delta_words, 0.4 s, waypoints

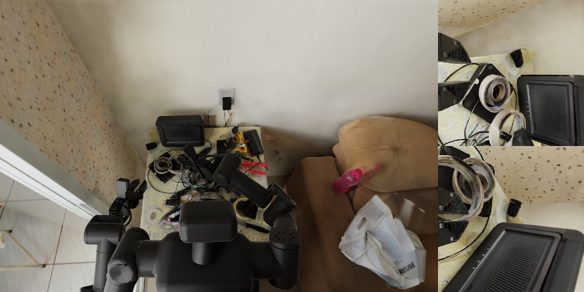R -187 1195 598, -60 60 52, 65 -1 76, 10. L -366 1177 456, 14 59 80, 99 0 -17, 26. Camera 1302, 0 87 48, 100 0 0

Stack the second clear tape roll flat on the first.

R left 44 down 2 away 7 ccw 1 close 10 L right 0 tipaway 0 open 1
